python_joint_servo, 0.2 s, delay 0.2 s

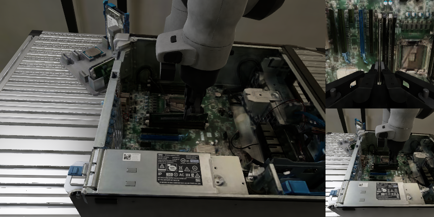R joints 41 5 -14 -156 4 161 40, 365 172 80, 0 0 -100, -88 -47 0, 2. Camera 722 256 465, -64 -27 -72, -46 88 8
arm.servo_j([0.709, 0.093, -0.252, -2.714, 0.066, 2.804, 0.691])
arm.gripper.move(0.002)

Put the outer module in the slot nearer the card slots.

arm.servo_j([0.705, 0.084, -0.252, -2.721, 0.068, 2.803, 0.687])
arm.gripper.move(0.000)
